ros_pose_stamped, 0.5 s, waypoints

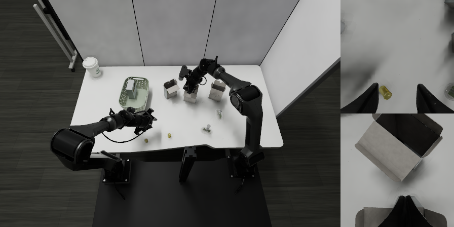R 415 -52 119, 16 44 -89, 95 -32 1, 0. L 208 134 110, 32 -48 -82, 59 -57 57, 40. Camera -197 49 934, 48 -1 -88, -3 -100 -1
right_pose: {position: {x: 0.4148, y: -0.0521, z: 0.1188}, orientation: {x: -0.789, y: -0.566, z: -0.197, w: 0.137}}
right_gripper: {position: 0.0000}
left_pose: {position: {x: 0.2082, y: 0.1338, z: 0.1104}, orientation: {x: 0.885, y: 0.354, z: 0.061, w: 0.296}}
left_gripper: {position: 0.0404}

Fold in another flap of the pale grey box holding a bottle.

right_pose: {position: {x: 0.4148, y: -0.0584, z: 0.1410}, orientation: {x: -0.790, y: -0.564, z: -0.199, w: 0.132}}
left_pose: {position: {x: 0.2105, y: 0.1698, z: 0.0946}, orientation: {x: 0.805, y: 0.518, z: -0.030, w: 0.287}}
left_gripper: {position: 0.0421}
